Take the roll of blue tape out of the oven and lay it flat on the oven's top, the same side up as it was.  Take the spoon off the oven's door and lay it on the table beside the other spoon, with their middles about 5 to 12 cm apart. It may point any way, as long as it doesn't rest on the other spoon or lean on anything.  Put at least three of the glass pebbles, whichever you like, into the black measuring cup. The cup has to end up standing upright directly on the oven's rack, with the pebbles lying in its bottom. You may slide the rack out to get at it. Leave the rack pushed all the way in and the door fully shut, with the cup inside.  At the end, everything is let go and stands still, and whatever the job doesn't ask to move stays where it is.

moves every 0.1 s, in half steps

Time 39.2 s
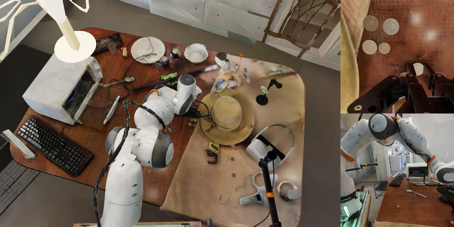C563 R516813405500600501401500511018e473684313

R498504492
R498504492
R498504492
R498504492
R498504492
R498504492
R498504492
R498504492
R498504492
R498504492
R496478491
R495452489
R491412488
R489374488
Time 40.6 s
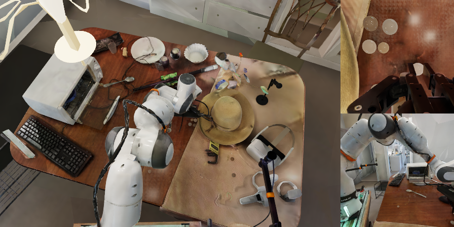C563 R515812405500600500401500510018e473684312

R469338494500482494490
R450318497501466487490
R436332515501448481490
R430354533500438477490
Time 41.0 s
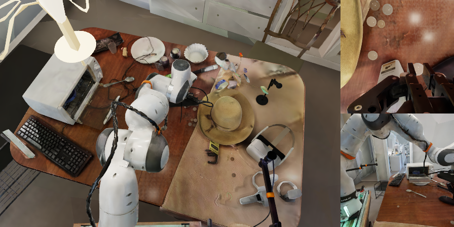C563 R509788410504600502400504492018e469674307

R459404571500432475490
R488448604500428475490
R517490630502430475490
R536520646502432475490
